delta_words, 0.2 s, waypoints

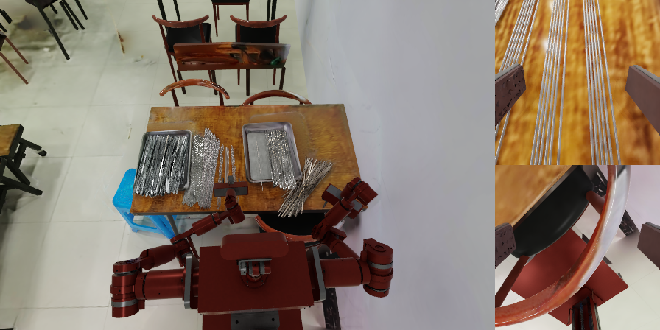R 404 1220 447, 0 100 -3, 77 -2 -64, 94. L -87 1264 641, -5 70 71, 100 1 7, 75. Camera 1287, 0 87 50, 100 0 0

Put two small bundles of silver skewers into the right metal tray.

R tipaway 0 close 1 L left 2 down 2 tipaway 0
